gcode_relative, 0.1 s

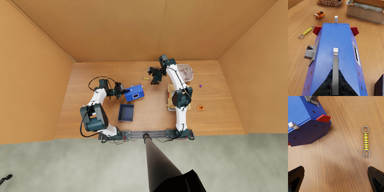R 453 -50 139, -1 54 -84, 97 -20 -14, 92. L 347 176 131, 26 -84 -48, -95 -31 2, 6. Camera 19 35 896, 35 -1 -94, -2 -100 0

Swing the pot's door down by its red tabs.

T1 G91 G1 X-8.6 Y5.7 Z4.3 A0.3 B-0.3 C2.5 S93.0
T2 G91 G1 X0.0 Y0.0 Z0.0 A0.0 B0.0 C0.0 S0.0
